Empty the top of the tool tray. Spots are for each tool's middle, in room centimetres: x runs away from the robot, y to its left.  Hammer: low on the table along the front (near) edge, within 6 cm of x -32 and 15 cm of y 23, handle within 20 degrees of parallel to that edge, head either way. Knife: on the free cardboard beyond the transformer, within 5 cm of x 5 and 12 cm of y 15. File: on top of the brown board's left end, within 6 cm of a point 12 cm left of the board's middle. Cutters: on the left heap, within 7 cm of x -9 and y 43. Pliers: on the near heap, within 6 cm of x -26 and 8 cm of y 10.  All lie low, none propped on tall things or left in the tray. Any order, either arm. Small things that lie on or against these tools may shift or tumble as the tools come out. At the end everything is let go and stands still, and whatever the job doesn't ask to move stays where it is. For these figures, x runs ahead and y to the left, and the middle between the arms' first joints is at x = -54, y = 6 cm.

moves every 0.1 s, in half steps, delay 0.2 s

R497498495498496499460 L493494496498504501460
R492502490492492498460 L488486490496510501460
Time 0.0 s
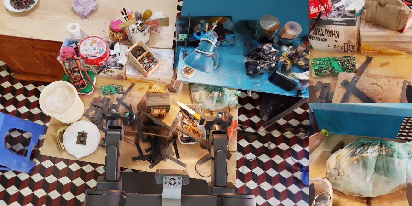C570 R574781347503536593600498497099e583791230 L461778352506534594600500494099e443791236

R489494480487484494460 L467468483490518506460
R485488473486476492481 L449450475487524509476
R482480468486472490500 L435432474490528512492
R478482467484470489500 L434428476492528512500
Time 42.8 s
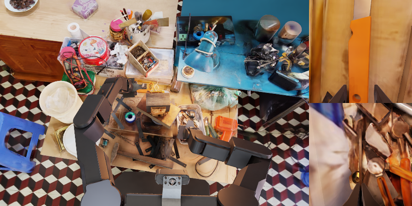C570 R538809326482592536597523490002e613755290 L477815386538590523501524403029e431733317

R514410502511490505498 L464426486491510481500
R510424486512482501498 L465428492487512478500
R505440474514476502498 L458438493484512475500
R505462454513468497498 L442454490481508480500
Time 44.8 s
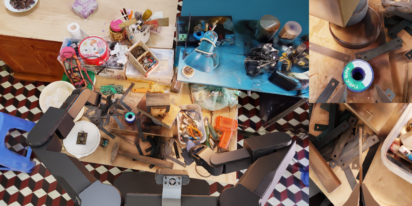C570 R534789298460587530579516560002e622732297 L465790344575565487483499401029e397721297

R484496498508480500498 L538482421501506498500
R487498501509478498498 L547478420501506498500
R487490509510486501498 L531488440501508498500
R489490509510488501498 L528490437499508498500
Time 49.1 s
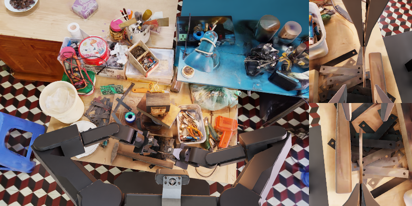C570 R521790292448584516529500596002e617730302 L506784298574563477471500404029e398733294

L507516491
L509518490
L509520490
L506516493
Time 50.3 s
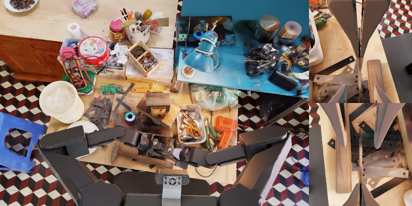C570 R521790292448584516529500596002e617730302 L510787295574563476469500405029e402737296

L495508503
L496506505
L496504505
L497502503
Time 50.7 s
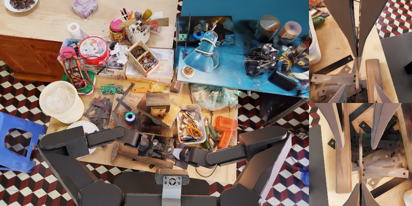C570 R521790292448584516529500596002e617730302 L510788295574563476469499405029e402737296

hold
hold
L499502502502498501471
L499500502502498501471
L499498496500500500484
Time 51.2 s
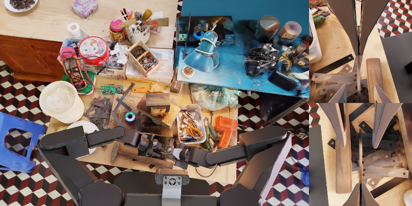C570 R521790292448584516529500596002e617730302 L510788295574563477470500405023e402737296

L501496496
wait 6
R500500500500500500520
R500500500502500501520
R499500502502500501516
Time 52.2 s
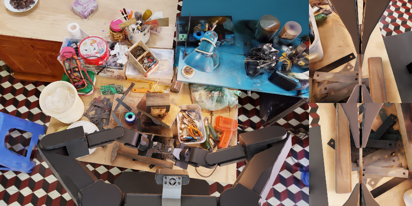C570 R521790292448584516529500596004e618730302 L510789296574564477470500404002e402737296

hold
hold
hold
hold
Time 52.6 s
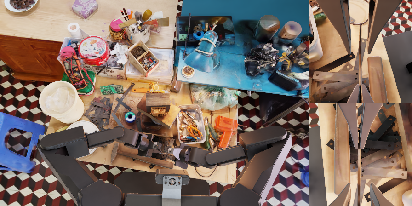C570 R521789292448584517529499596021e618730302 L510789295573564477470500404002e401737295

R507490496 L488500505501494498498
R514480494 L476500510501490498498
R524462494498502499500 L448504517499478502498
R531452500498504499500 L434500528499470502498
R520454512 L447498519500478500498
R518470517502508501500e526484482 L450498517500478500498
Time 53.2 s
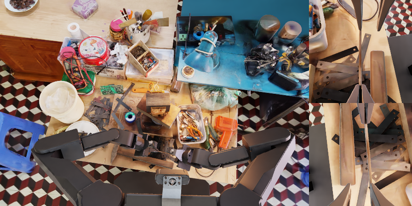C570 R524787290449585515530502595021e621728300 L504789298576563485481499402003e396735291

R517482519498512499500e522494481 L450496522502474499498
R516486519498514499500 L445498518502476501498
R517496515494516498500 L437504524501474502498
R514496516492516498500 L440498529500472500498
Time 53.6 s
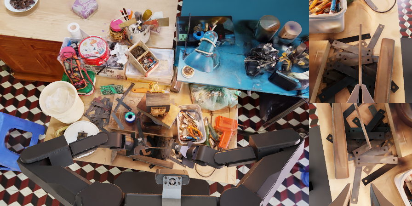C570 R528782293450585518536502593021e626725297 L493789302577563498499499400003e388730281

R514496518496514499500 L450498522500478500498
R516498523496516499505 L448504529499472502498e478484459
R522502527493522496505 L450504538500466500498
R526502532493524496500 L445508543500462500498
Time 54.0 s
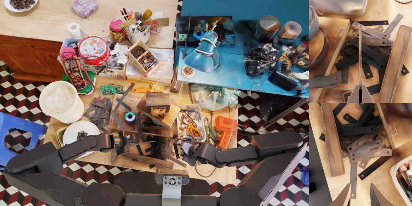C570 R531781296453586519545505589022e628724295 L481790307576564513517500401003e382724273

R523502531493524496500e513510483 L439510549501462502498
R528504535495526496500e514512481 L446510552500464500498
R524504534494526498500 L444514551499462502498
R528504535493526496500 L437518555499460504498
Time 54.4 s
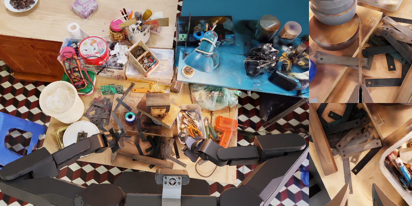C570 R536782300459589520559509580025e630724292 L472791315570563532541499409003e379722267

R525502536493524496500 L433520554499460504498
R526504534491524495500 L440522560501460504498
R528504535493526494500 L448522560499462502498
R525502536493526494500 L466526561499462502498
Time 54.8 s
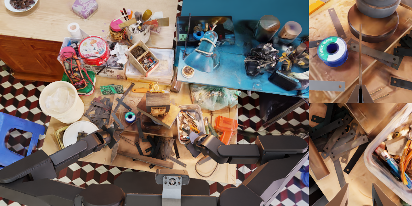C570 R540782305464591521572512569025e631725291 L462792324559564549564499423003e378722265

R523504531493524496500 L482530566501462502498
R520502533494522498500e502512492 L504532559499466498498
R517502528492520498500e502512492 L504530553499470498498e528564518
R514502523494516498500 L496522545501478498498e522550510
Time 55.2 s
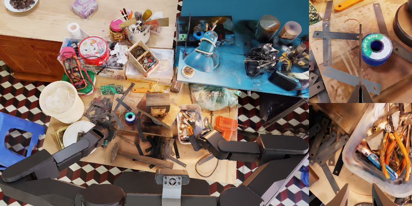C570 R546783311471593522583513555025e632725290 L455796335542565563582501443003e380727266

R511500522499512498500 L494520538501480498498
R510500517496512499500 L492520535499480502498
R506500516496510499500 L499518533500484500498
R504500516498508499500 L503514526501488498498
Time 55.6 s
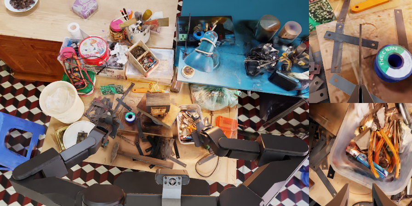C570 R549784314475594521588513545025e632726289 L454799342532565569590501457003e383735268

R503500513498506499500 L497512526500488500498
R499498510 L494512521500492500498
R501500511500504500500 L499512520500492500498
R501500511498506499500 L498510522500488500498
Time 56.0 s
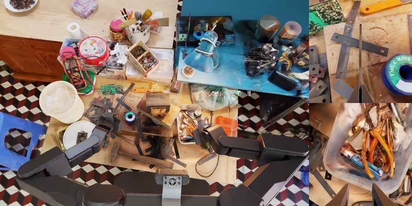C570 R551784316477595521590513540025e632726289 L454801346527565571593501464003e386738270

R501500511498506499500 L502510523500490500498
R497498510 L503508518
R494498507 L498506514
R494498507 L494504513
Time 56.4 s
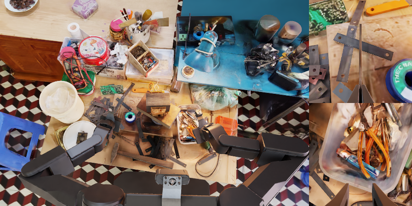C570 R552784317478595521592513537025e632726289 L454802347524565572595501468003e387741271

R494498507 L497504512
R493498504 L497504512
R495498503 L500504508
R498498501 L503500505
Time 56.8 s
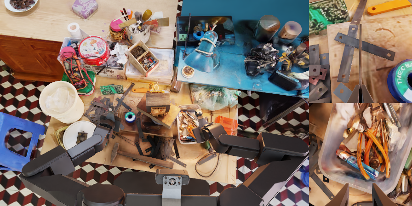C570 R552784317478595521592513537025e632726289 L453803348523565572595501469003e388741271

hold
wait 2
R495518505 L499510502
R491538510 L499520502
R487562509498502501500 L500524500
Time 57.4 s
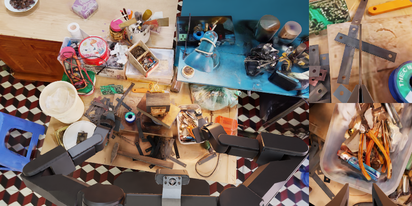C570 R551784318478595521592513537025e632727289 L454804349523565572595501469003e388742272

R490570506 L501522496
R495564505 L500522494
R496550507 L500520492
R500532500 L501518490
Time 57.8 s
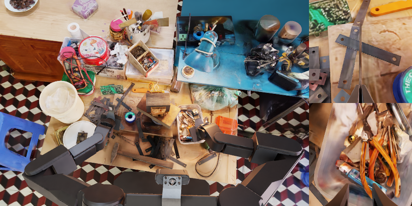C570 R548793320476595521592515536025e629732290 L453805350522564574595501470003e389743272

R499530496 L503516490
R499530498 L503516490
R497532497 L501516490
R499530496e496522493 L501516490
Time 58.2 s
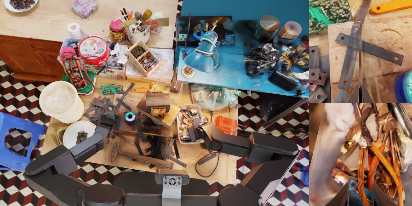C570 R547798322476595521592515536025e627735290 L453807351522564574596501470003e389744272

R499526496e496520493 L501514490
R498524491 L503514490
R499516502 L503516488
R498516501 L503518490
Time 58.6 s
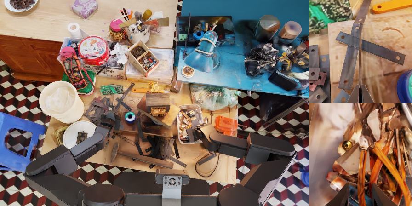C570 R547803322477595520592515536025e626738290 L453807351522564574596501471003e390744272

R499516498 L501516490
R499512496 L501514490
R499506496 L503510488
R501506496 L503510488
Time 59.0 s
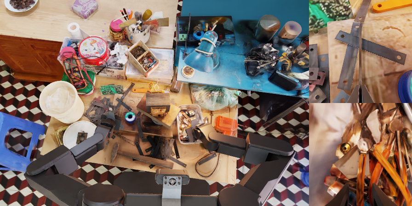C570 R547804322477595520592515536025e625739290 L453808351522564574596501471003e390744272

R499506496 L503510490
R501506496 L502506492
R501504496
hold
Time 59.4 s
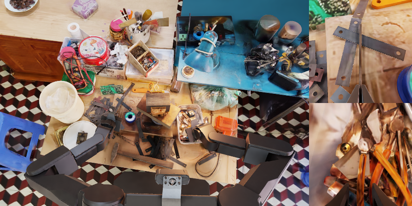C570 R547805322477595520592515536025e625739290 L453810350522564573595501470003e390745272

hold
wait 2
R500500500499500502475 L501500498498500499520
R500500500499500502475 L501500498498500499520
R502502499500502500488 L502498501500500500516
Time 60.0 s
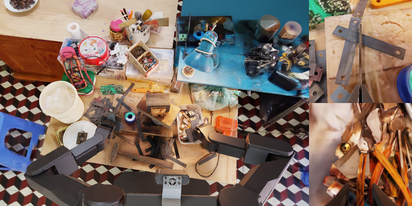C570 R546805322477595520592515536019e625739290 L453810350522564573595501470004e390745272

R504500501500502500493 L500498500
R502500499500500500493
R501500498500500500493
hold
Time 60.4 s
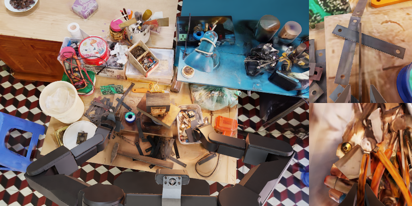C570 R546805322477595520592515536008e625740290 L453810350522565573595501470021e390745272

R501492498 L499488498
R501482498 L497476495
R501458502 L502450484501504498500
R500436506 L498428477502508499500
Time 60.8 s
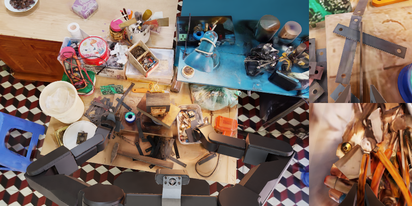C570 R546805322477595520592515536008e625739290 L453810349522565572596501470021e389744272

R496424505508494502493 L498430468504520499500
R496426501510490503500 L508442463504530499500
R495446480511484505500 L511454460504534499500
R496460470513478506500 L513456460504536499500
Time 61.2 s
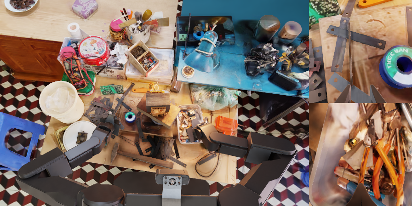C570 R546797320477595519591515537000e626736290 L455802342530566569592500460021e385738269

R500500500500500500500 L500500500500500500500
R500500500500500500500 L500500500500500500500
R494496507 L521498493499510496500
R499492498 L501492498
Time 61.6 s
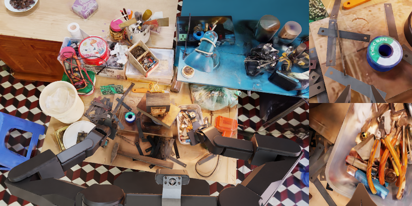C570 R545792317473594520589516544000e629733289 L456798337539566564586500449021e381731266

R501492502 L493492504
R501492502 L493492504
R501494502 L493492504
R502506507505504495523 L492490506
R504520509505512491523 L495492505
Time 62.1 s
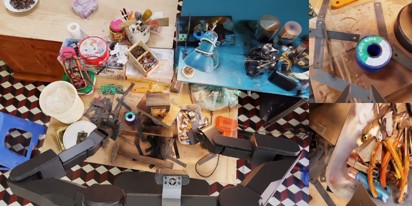C570 R545792317472594520588516545000e628734290 L458799336542566562584498446021e382732267

R498536506504514487518 L499492504
R486542505503514488500 L501494504
R490546499499512489500 L501494502
R496536501500508492500
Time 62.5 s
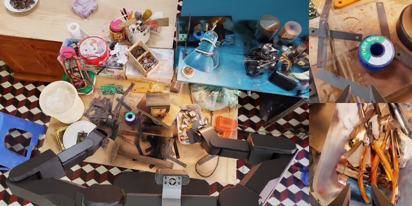C570 R546795320481594527593508537022e626735292 L457799336541566563584498446021e382732266

R495528503500504494500
R493526502499504496500
R494526500
R494524500499502498500
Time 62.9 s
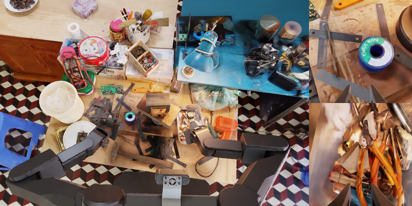C570 R546800321487595529595504531022e621739294 L457798336542566563584499446021e381732266

R496522501499502496500
R491520502
R492522500
R496518499
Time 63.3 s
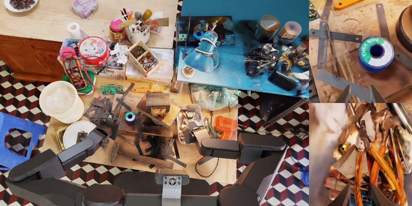C570 R546803322489595530596502529022e619741295 L457798336542566563584498446021e381732266

R495512496
R492506498
R492504498
R492506498
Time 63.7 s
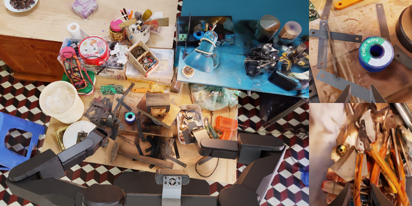C570 R546805322490595529596501529022e619742295 L457798336542566563584498446021e381732266

R492506498
R494504498
R499504498
hold
hold
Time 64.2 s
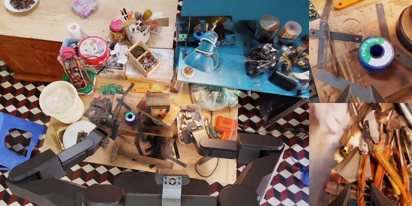C570 R545805322489595529596502529022e618742295 L457798336542566563584498446021e381732266

hold
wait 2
R498504499
R498510499
R498508499
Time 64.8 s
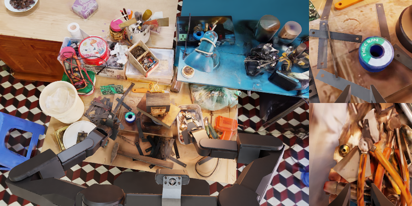C570 R545806322490595529596502529022e618742295 L457798336542566563584498446021e381732266

R501504498
hold
hold
R500498500502500501478
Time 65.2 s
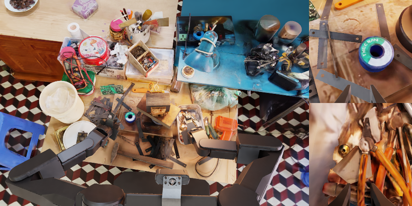C570 R545807322490595529596501529022e618743295 L457798336542566563584498446021e381732266

R500500500500500500478
R498500499500500500490
R500498500500500500493
R498498499500500500493
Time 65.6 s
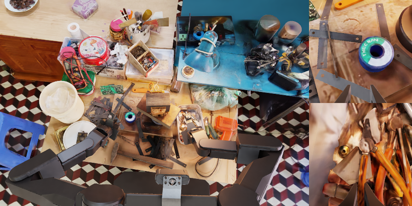C570 R545807322490595529596501529007e618743295 L457798336542566563584498446021e381732266

R498498499500500500493
hold
hold
hold
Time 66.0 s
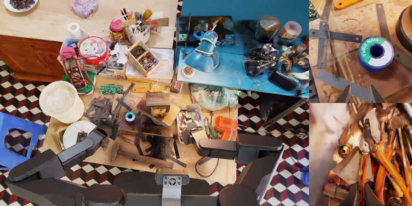C570 R545807322490595529596501529008e618743295 L457798336542566563584498446021e381731266

hold
R499490502 L504496493500506500500
R499482502 L506492485500512500500
R501460504 L512482470502522501500
R498440508 L518478457502532501500
R495424509505496504493 L521476446500538500500
R497426503505494504493 L521474446502538501500
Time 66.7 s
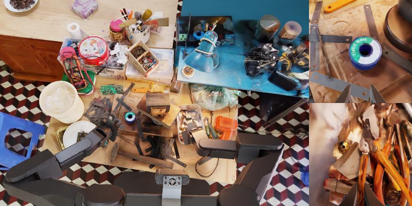C570 R545804321491596527596501528008e618741296 L460796332549565558577498436021e380728265

R498442485507486506493 L523474448502536501500
R503454476509478507493 L526476449500536500500
R509468459509472505493 L534482460502534501500
R508470455511470505493 L538488467502530501500
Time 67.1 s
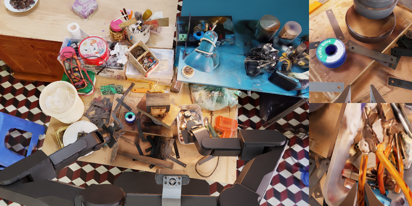C570 R543793319486595529593503536008e619735298 L465790321564564542557498418021e378722264

R506472450511468507493e546486461 L546494469500528500500
R508474450511468507493e547488457 L554496469500528500500
R502486449506470508493 L562494469501528496500
R494488453506470508493 L562492469501528496500
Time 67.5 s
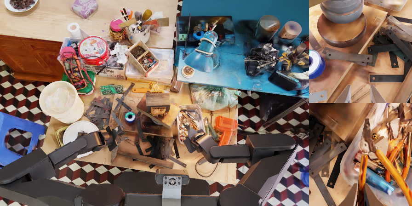C570 R542788311474591531582503557008e625732294 L470787315570565529539499408021e378721265

R480496459507470506493 L556494470501528498517
R472502465507470506493 L559492473501530498517
R462506471506468508493 L560494471501530498511e525538530
R456506478509468507493 L559494473501528496500e526540532
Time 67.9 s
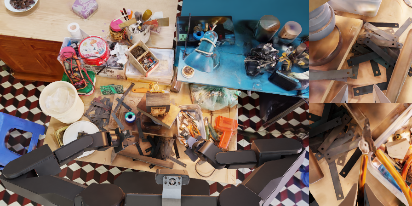C570 R538787302463588529566504575008e629731290 L480786309575565515521499402031e381725270

R455506481509468507493e483518510 L556492476501526496500
R460508487509472507493e485518508 L548496478501524498500
R476508496507486504493 L538494490503516497500
R478506496505488504493 L530500490500514500500
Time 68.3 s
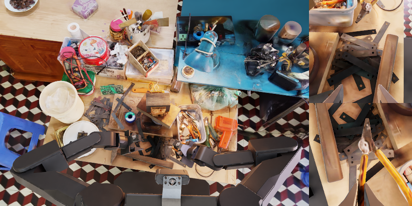C570 R529788295452585522545503589008e626733292 L490784303577564501502499400037e385730275

R477504492503486503493 L525506486499514502500
R483506495502488501493 L527502491501510498500
R485504500503490503493 L523502492501508498500
R487502503503492503493 L519504491498508499500
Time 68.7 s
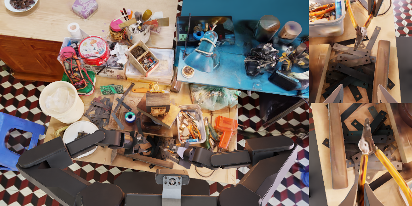C570 R524788293447583519535501594008e624734294 L494783301577564494493500400037e387732279

R496502507 L516504496500506500500
R492500506506494502493 L518504497500506500500
R490498506506492502493 L516504494498508499500
R490498506504494501493e496506501 L518504495500508500500
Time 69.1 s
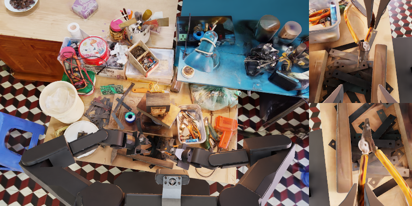C570 R522789292445582516530501595008e623735295 L497783300577563491488500401037e389733281

R495496511e499504498 L515504500
R499498512 L508506502
R500498508 L506508502
R500498508 L506508502
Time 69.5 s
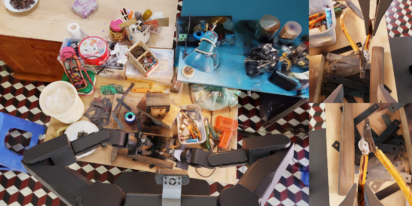C570 R520789291444581515525500597008e622736295 L498782298577563489485501401037e390734283

R500498506 L506506502
R500498508 L501506504
R500500506 L499504504
R501500504
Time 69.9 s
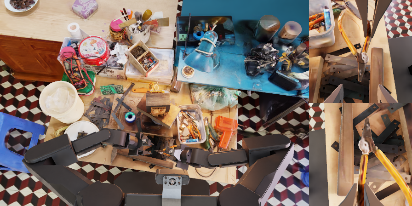C570 R520789291444581515526499597008e622736295 L499782298577563488484500401037e391734283

hold
hold
L511508497
L522514494500498500500
L532520488
